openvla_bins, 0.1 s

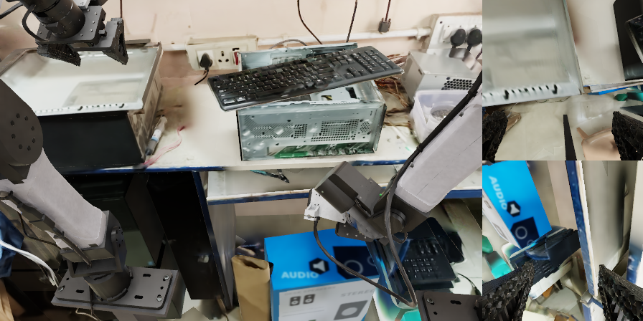R 235 102 712, 13 4 99, 16 -99 2, 61. L -258 -187 603, 15 32 94, 99 3 -17, 94. Camera 549, -8 -74 -67

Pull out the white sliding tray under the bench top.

125 131 138 129 128 120 162 128 128 128 128 128 128 255
